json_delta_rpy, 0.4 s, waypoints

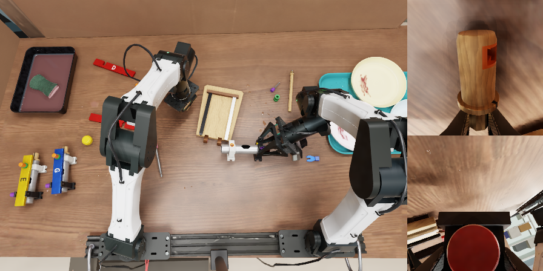R 268 -119 77, -22 77 -60, -93 1 37, 42. L 437 109 22, -1 -8 -100, 78 -62 4, 15. Camera 63 38 795, 33 2 -95, -2 -100 -3

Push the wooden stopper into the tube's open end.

{"right": {"position": {"x": 1.7, "y": 6.0, "z": 10.0}, "rotation": {"roll": 3.4, "pitch": -8.5, "yaw": 6.0}, "grip": 0.00}, "left": {"position": {"x": -9.8, "y": -1.8, "z": 27.2}, "rotation": {"roll": -0.4, "pitch": -0.1, "yaw": -2.8}, "grip": 0.00}}
